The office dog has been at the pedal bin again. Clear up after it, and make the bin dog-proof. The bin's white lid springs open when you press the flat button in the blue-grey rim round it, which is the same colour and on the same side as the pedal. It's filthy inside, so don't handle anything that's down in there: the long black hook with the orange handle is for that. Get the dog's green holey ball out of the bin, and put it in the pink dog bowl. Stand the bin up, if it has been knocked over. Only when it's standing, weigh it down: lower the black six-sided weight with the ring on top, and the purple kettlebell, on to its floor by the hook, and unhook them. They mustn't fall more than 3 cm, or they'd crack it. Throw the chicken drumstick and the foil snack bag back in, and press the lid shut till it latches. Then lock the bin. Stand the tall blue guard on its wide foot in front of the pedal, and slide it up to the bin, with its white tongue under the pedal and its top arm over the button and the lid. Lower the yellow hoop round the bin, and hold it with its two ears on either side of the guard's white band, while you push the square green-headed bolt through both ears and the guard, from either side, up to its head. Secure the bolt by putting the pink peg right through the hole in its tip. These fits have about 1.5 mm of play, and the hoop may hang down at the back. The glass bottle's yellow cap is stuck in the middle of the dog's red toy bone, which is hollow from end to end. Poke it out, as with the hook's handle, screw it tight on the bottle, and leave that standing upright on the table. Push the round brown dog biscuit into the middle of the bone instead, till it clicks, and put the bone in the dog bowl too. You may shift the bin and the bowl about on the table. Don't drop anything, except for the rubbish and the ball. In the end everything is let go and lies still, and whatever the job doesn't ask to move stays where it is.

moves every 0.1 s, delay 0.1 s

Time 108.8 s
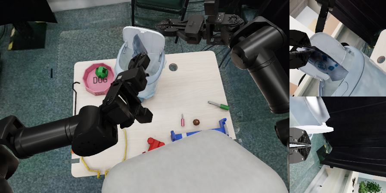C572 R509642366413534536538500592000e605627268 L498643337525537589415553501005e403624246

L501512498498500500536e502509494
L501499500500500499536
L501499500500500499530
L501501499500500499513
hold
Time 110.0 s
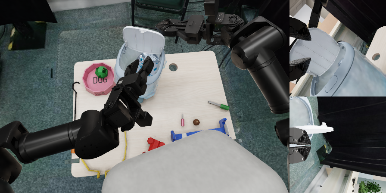C572 R509642366413534536538500592000e605627268 L498647335525539589416554500040e403627243

L495464485
L497478491
L499490497
hold
hold
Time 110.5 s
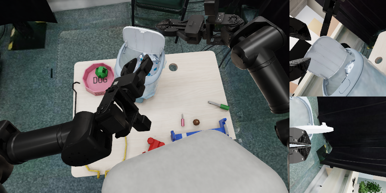C572 R509642366413534536538500592000e605627267 L497635329525538589416554500040e400623243

hold
R498500494 L496503496494498495500
R496500487 L492507491488497490500
R495501483 L490508489486496487500
R495502482 L490508489487496487500
R495502480 L490508489487496487500
R494503478 L490509490486496487500
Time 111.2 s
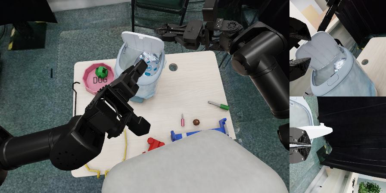C572 R507642360413534537539499592000e608629264 L493639325529551581428568484040e397622239

R493505475 L490509491486496487500
R492507472 L491509491486496487500
R492510471 L491509491486496488500
R492513471 L490509491486497488500
R492517473e501513481 L490509492486497488500
